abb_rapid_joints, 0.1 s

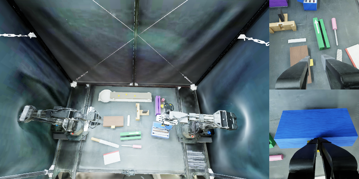R joints -9 -23 39 1 72 92, 25 -240 156, 0 2 -100, -17 -98 -2, 0. L joints -2 -50 40 1 50 -1, -4 209 302, -2 -76 -65, -100 4 -1, 18. Camera -218 -1 1239, 44 -1 -90, 2 -100 2
T_ROB_R: MoveAbsJ [-9.1,-23.2,39.2,0.7,72.0,92.0], vmax, fine, tool0;
T_ROB_R: g_MoveTo 0.0;
T_ROB_L: MoveAbsJ [-2.4,-49.9,40.1,1.5,50.1,-0.9], vmax, fine, tool0;
T_ROB_L: g_MoveTo 18.0;

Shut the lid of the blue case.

T_ROB_R: MoveAbsJ [-1.5,-20.8,38.4,-2.3,72.2,99.4], vmax, fine, tool0;
T_ROB_L: g_MoveTo 18.2;
